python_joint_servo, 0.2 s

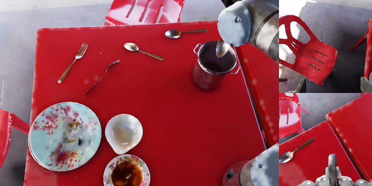R joints -80 -76 -121 -60 74 51, 454 -518 249, 26 -24 -94, -69 -73 0, 12. L joints -45 -53 -111 -86 70 41, 373 439 430, 47 -1 -88, 0 -100 1, 88. Camera 1 -5 875, 42 -19 -89, -35 -93 4
right.servo_j([-1.399, -1.319, -2.119, -1.053, 1.284, 0.894])
right.gripper.move(0.012)
left.servo_j([-0.786, -0.923, -1.930, -1.504, 1.226, 0.716])
left.gripper.move(0.088)

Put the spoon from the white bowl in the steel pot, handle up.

right.servo_j([-1.291, -1.244, -2.262, -0.943, 1.162, 0.980])
right.gripper.move(0.000)
